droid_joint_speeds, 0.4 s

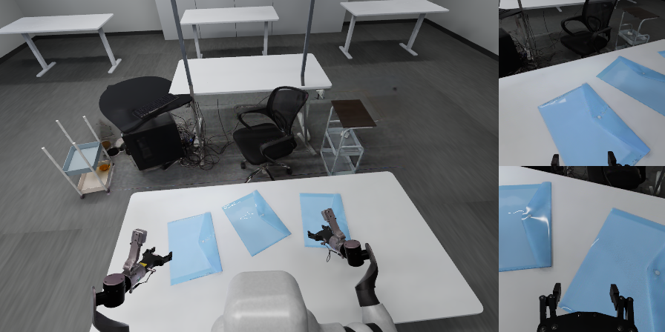R joints -6 32 10 -111 20 53 21, 485 -311 113, 76 23 -61, 30 -95 2, 71. L joints 18 37 -40 -126 -16 64 -51, 391 369 217, 74 -28 -61, -34 -94 1, 71. Camera -85 33 1161, 70 -4 -71, -8 -100 -2

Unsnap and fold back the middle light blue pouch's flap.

[0.31, 0.04, -0.41, 0.26, 0.04, -0.04, -0.07, 0.00, -0.45, -0.11, 1.13, -0.02, -0.71, 0.15, 1.61, 0.00]
